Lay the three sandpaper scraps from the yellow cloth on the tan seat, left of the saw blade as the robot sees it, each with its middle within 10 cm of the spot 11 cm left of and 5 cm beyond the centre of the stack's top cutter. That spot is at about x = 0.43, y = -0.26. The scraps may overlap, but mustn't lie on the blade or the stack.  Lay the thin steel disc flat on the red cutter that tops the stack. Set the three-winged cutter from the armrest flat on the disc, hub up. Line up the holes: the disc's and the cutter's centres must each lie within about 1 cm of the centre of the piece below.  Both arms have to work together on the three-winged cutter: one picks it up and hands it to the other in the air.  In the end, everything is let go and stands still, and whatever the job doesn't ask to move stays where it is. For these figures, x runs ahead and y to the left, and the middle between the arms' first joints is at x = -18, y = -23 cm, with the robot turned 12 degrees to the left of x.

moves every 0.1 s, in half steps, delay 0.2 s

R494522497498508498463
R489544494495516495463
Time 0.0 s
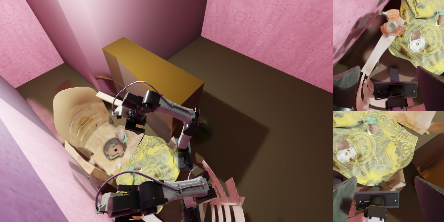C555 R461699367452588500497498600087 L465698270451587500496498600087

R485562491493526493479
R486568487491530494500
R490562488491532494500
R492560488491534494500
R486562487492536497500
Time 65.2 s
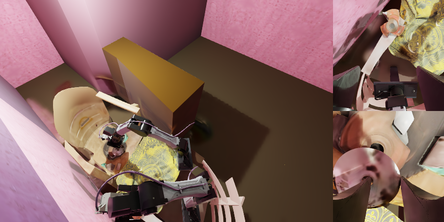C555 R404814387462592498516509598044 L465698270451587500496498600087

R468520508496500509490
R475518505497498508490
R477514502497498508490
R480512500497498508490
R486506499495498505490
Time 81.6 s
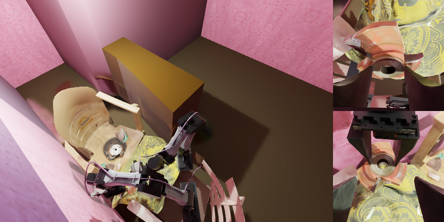C555 R452749309411528465464499593086 L440762303506600500470502595049

R499506496 L485454495497494514490
R500504498 L485454495497496514490
L486458497500496512490
L490464498500498510490
L494468499500498510490
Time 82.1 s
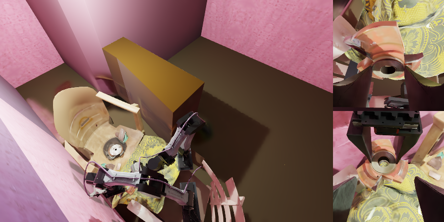C555 R452750308410529466465500594086 L439761302505600499468502595049

L496472499501500508490
L496476499501500506490
L498486500
hold
hold
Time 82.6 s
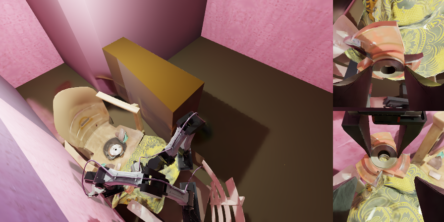C555 R452750308410529467465500594086 L438757302501600499467501594049

hold
R489502496
R477506492
R459512488498502500500
R455516488
R461516491
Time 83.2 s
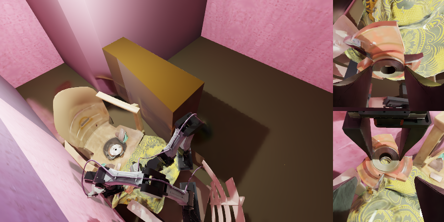C555 R450750306410527467465500594086 L438757302501600499467501594049

R469514494498500500500
R472512495
R476514496
R480514496
R484510497
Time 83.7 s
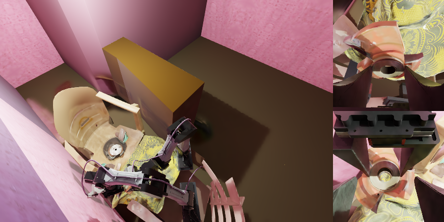C555 R442752304409526468468501595086 L438757302501600499467501594049

R490514500
R494518501
R495522503
R497520504
R497514506
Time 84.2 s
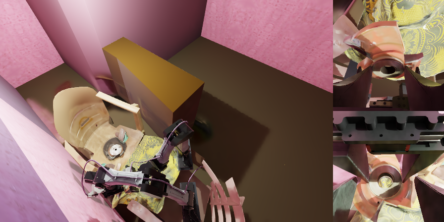C555 R440754303409526468468502595086 L438757302501600499467501594049

R499512506
R501512506
R501512506
R501512506
R501512504
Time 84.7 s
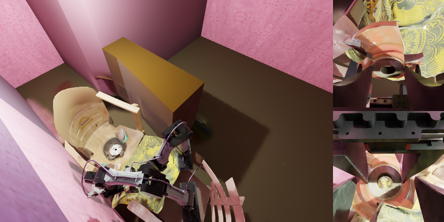C555 R439755303409525468467502595086 L438757302501600499467501594049

R501512504
R503510505
R503510505
R503510505
R504510503
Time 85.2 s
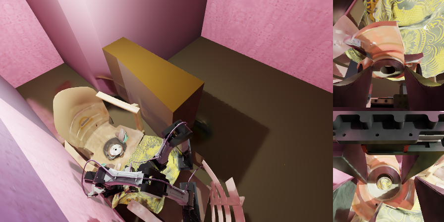C555 R439755303409525467467502594087 L438757302501600499467502594049

R503510505
R504510503
R504510503
R504508503502502498460
R504508503500502498460
R505512505503502496471
R505512505503502496471
R505512505501502496471
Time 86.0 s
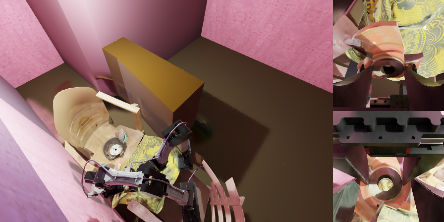C555 R439754302409525466466502594076 L438757302501600499467501594049

R503510505
R503510505
R503510505
R503510505
R503510505
R503510505
R503510505
R503510505
R503510505 L500502500500500500514
R503510505 L500502500500500500509
R503508505 L500502500500500500507
R484446489487502516490 L507514495
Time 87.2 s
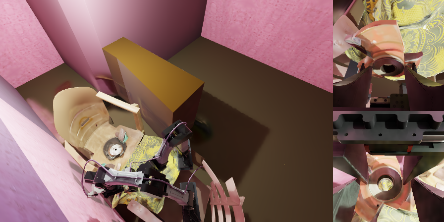C555 R442763305412536468466499594076 L437755303500600500467500594059

R459394470476502530490 L507520493497500495500
R463400471478502529490 L507520493497500495500
R483424485484502521490 L505502493497500495500
R505452497489502514490 L501480492
R533488518497502506490 L497480493
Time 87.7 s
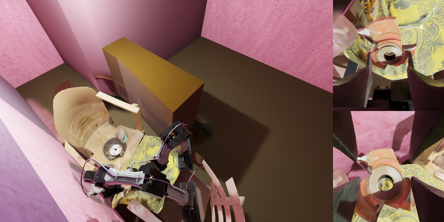C555 R442762305411533468466500594076 L437754303499600501467499594058

R557516535 L488490498
R544544557505510495490 L497498493498502502500
R520560571506518491490 L502496488496504501500
R503554564503520492490 L503494486
R485566570506524489490 L508484481497504506500
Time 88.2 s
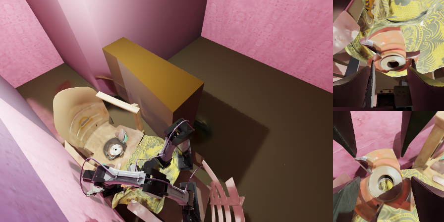C555 R445757308408524468468503595076 L438751303500600501468499595058

R478582573509526485490 L513476476496506509500
R474586573509526483490 L513470472494506511500
R469578571507526485490 L514468470494506511500
R459562566504526491490 L514474468494506509500
R453548558501524494490 L514480468494506509500
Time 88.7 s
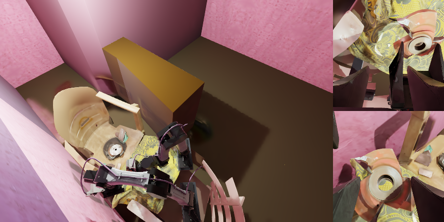C555 R439765321405527483483503599076 L440747301496600501471498596058

R453548558501526494490 L514478468492506509500
R456556561501526492490 L516476468492506509500
R460560562501526492490 L514478470492506509500
R462562564504526491490 L514478468494506509500
R459562566504528491490 L514478468494506509500
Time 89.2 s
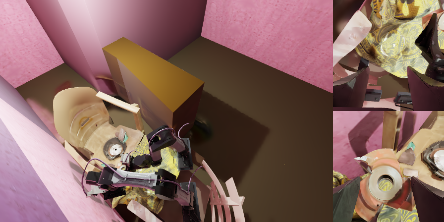C555 R428773332404529499500504600076 L442741297489599500476497597058

R462558564501526492490 L516480468493506507500
R464560565502528490490 L514478470492508509500
R467566567502528488490 L514478470492508509500
R468566565502528488490 L514480470494506509500
R469568568502528490490 L514480468494506509500
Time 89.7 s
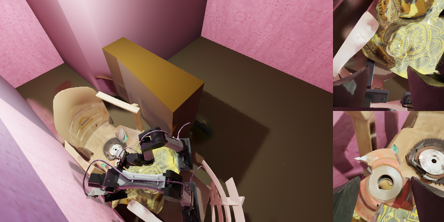C555 R416781345406531516519504598076 L445735293481598499481497598058

R471568570502528490490 L516480468495506507500
R476568565502528490490 L513480472495506507500
R480572565502528488490 L515480472495508507500
R482572564502526490490 L515482472495508507500
R487570561502524490490 L515484474495506507500
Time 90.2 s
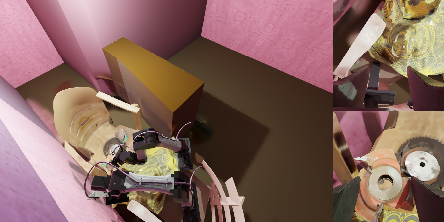C555 R406788356410533530533504594076 L448730289475597499485497599058

R500558545504520491490 L510490481495504503500
R505554538504518491490 L507494483495504503500
R506550534504516491490 L507496483
R504550531501514492490 L507496483496502501500
R508548532502514490490 L507496483
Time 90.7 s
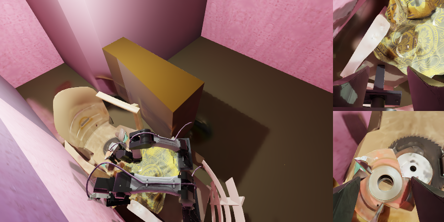C555 R401796364415534540544504590076 L450726286470595498489498599058

R512546533502514490490 L507498485498502502500
R515544529504512491490 L508498487
R514542525504512491490 L508500489
R514542523504510491490 L506500489498502500500
R514542523504510491490 L506502489
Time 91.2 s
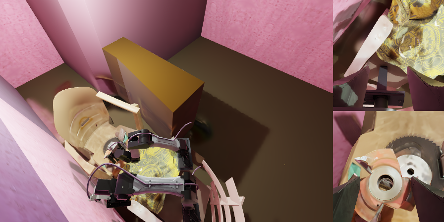C555 R399799368417534544548504588076 L451723284468595498491499600058

R516540521502510490490 L506502491
R519536518502510490490 L505504493
R520534514503508492490 L505504493
R520532512503506492490 L505504493
R520532512503506492490 L505504493
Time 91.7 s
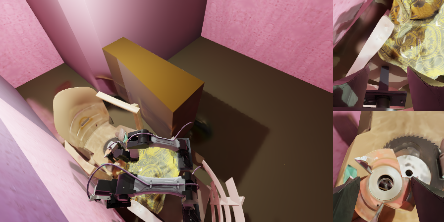C555 R398801370418535545550504587076 L451723284467594498492500600058

R520530512503506492490 L505504495
R519526510503506492490 L505504497
R513516508503504494490 L502504498
R507506505
R504502503
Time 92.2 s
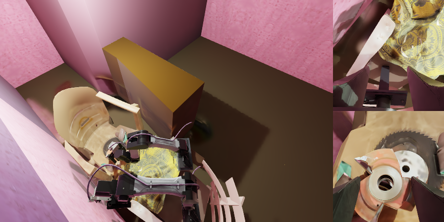C555 R400804371420537547552502586076 L451723283468595497491500600058

hold
hold
hold
hold
hold
R498506512498494502490
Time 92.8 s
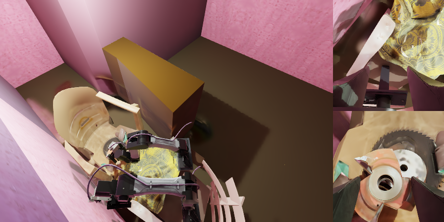C555 R400805371421537548552501585076 L451723283468595497491500600058

R495510526497486504490
R492520545493476505490
R493530550493470503490
R497534530494468501490
R492534509494468501490
R485526491493468503490
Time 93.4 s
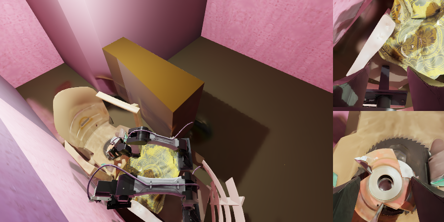C555 R400807384417535544549506587076 L451723283468595497491500600058

R477516482493468507490
R473508483494470509490
R475502483496474509490
R480498486497480506490
R484496485497484506490
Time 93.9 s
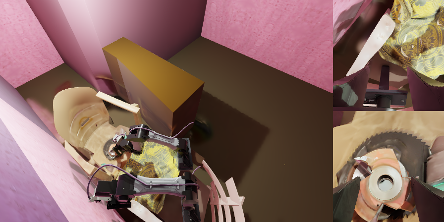C555 R399813386413536534539508592076 L451723283468595497491500600058

R485498481497486506490
R486506479497486506490
R487510481497488504490
R489512482497488504490
R489510482497488504490
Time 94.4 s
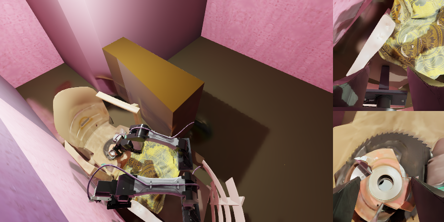C555 R399814387412536533538508592076 L451723283468595497491500600058

R493510480497488504490
R495508481496488501490
R498510479496488499490
R498508479496488499490
R497508481496488499490
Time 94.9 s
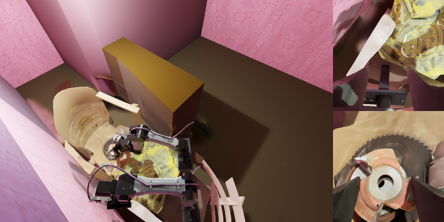C555 R398814387412534533537508592076 L451723283468595497491500600058

R497508481496490499490
R499508484496492499490
R501508486498494500490
R502508490
R502508490
R503508492
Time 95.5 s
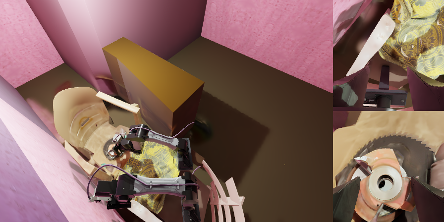C555 R397814387411533530535509593076 L451723283468595497491500600058

R503508492
R503508492
R499500494
R492492497
R492492497
R492492497
R490480498
R486468499
R488468500
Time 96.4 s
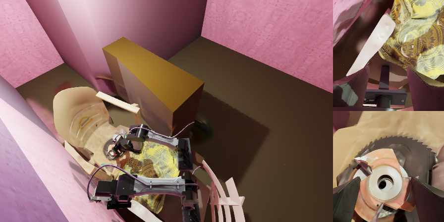C555 R397814387410533529534509594076 L451723283468595497491500600058

R488468498
R488446498
R488424498
R490402498
R487382502501502508490
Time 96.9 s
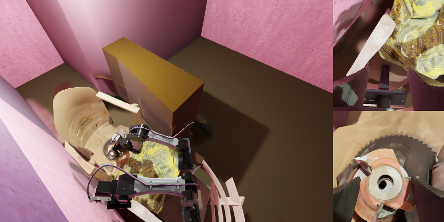C555 R397814386411537529534509594076 L451723283468595497491500600058

R487390496504504513490
R484400487505506517490
R493418474505508517490
R501432470505510515490
R504436478505514515490
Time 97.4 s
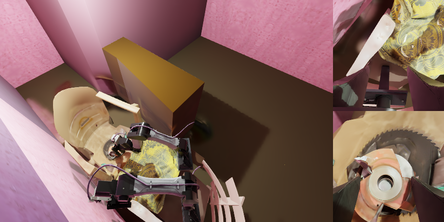C555 R400811382412542524531509595076 L451723283468595497491500600058

R494430501505516517490
R492430513505518517490
R493434515505520515490
R496436511507520516490
R495438507505516515490
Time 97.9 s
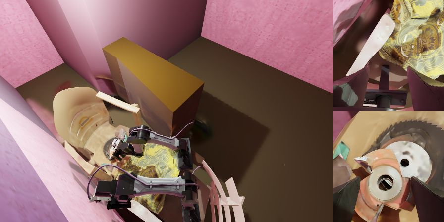C555 R403812374412542523529509595076 L451723283468595497491500600058

R493440507506516513490
R494444509506516513490
R496444511506516513490
R496444513506516513490
R495446517504516511490
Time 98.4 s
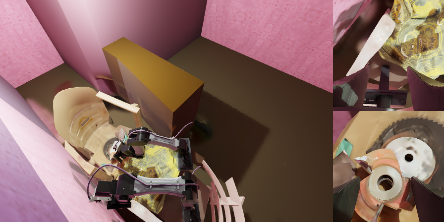C555 R404811371412541524530509595076 L451723283468595497491500600058

R492446521504516511490
R490444523504516513490
R490444523504516513490
R490444523506514511490
R490446523506514511490
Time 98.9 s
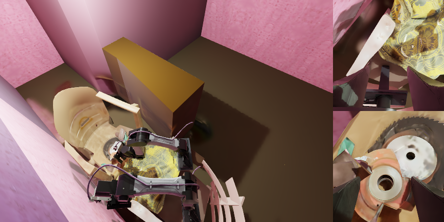C555 R405811370412541525531509595076 L451723283468595497491500600058

R488444520504512511490
R485448517504510513490
R482458511502506511490
R489476506501504506490
R498496502
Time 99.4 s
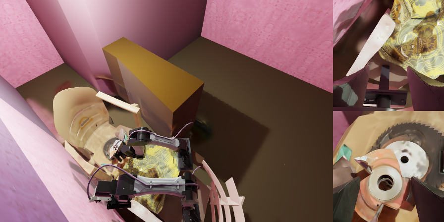C555 R405807372412537530535508593076 L451723283468595497491500600058

R500504500
R500506498
R500506498
R500506498
R500504498
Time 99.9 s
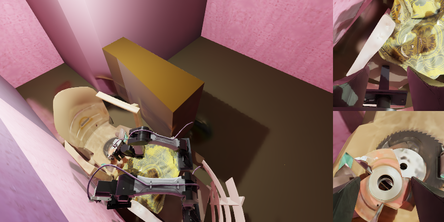C555 R403804373412535532537508593076 L451723283468595497491500600058

R500504498
R492510511
R485516524
R474524544500496502490
R466530555499494504490
R476540553
R490556541501494494490
R495562526501492492490
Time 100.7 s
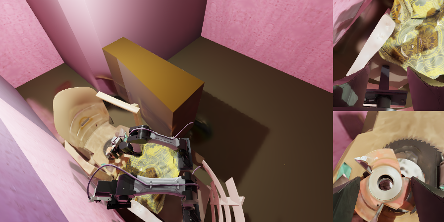C555 R398803378411532532537511592076 L451723283468595497491500600058

R495560517501490494490
R494552513501490496490
R494546511501490496490
R496536509501492496490
R501530508501496496490
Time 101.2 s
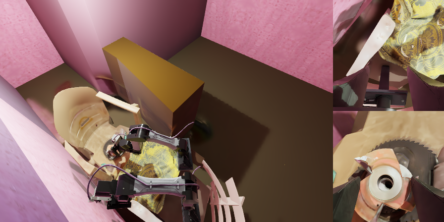C555 R397809384411533531536511593076 L451723283468595497491500600058

R503530507
R503536505501496496490
R503542505
R503548505501496496490
R505550505501496496490
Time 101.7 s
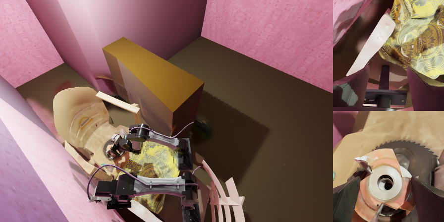C555 R396809384411533530535511593076 L451723283468595497491500600058

R505544505
R503534505
R501526506
R501522506
R501524506
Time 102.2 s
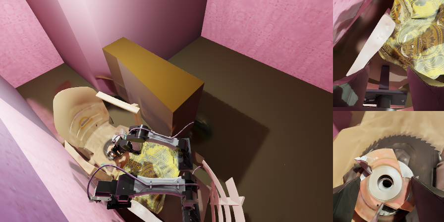C555 R396813384411535530535511593076 L451723283468595497491500600058

R506524503
R508520501
R506514499
R506514499
R508514499
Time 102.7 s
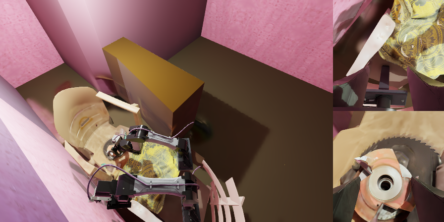C555 R395814385410533529534510593076 L451723283468595497491500600058

R509514498
R509514498
R509514498501500496514
R509512498501500496513
R509512498499500496511
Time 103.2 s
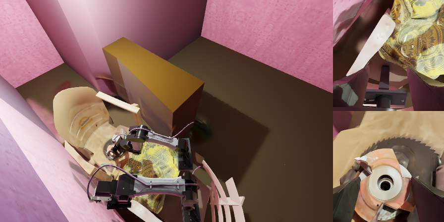C555 R395814386410532529534510593076 L451723283468595497491500600058

R521530496498500487500
R523530496498500487500
R521524496499500492500
R513510496
R504496499500500498500
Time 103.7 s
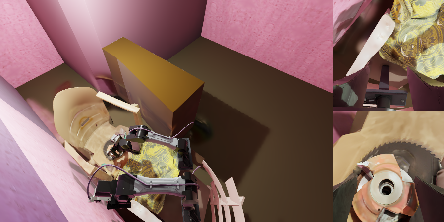C555 R394813386410531529534510593086 L451723283468595497491500600058

R511464494501500496500
R521434488499502492500
R547404476500506480500
R563380467498508475500
R573370458501510474500
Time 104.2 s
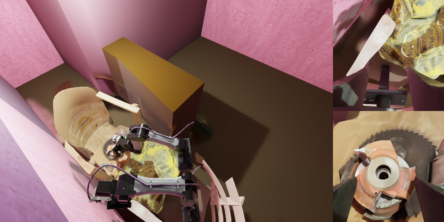C555 R403812384415544529536507593086 L451723283468595497491500600058

R577374457501512472500
R545410476501512486500
R511440494502510502500
R500474502501508506500
R506488501502506502500
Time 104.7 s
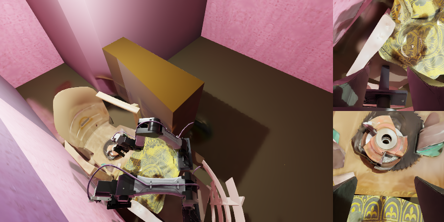C555 R416794377426560531538500592086 L451723283468595497491500600058

R504488501
R502486500
R498484500
R494484497
R494486497
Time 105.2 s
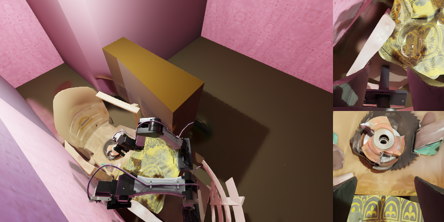C555 R417794378427560533541500591086 L451723283468595497491500600058

R498494500
hold
hold
hold
hold
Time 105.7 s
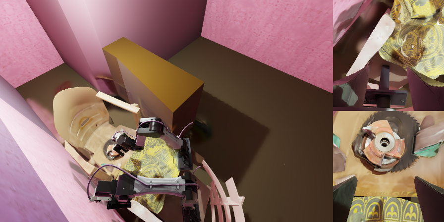C555 R416792377426559533541500591086 L451723283468595497491500600058

hold
hold
hold
hold
hold
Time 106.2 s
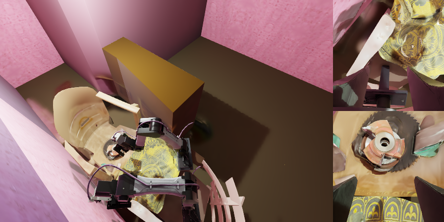C555 R416792377426559533541500591086 L451723283468595497491500600058

hold
hold
hold
hold
hold
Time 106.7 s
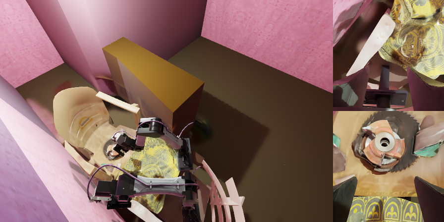C555 R416792377426559533541500591086 L451723283468595497491500600058

done
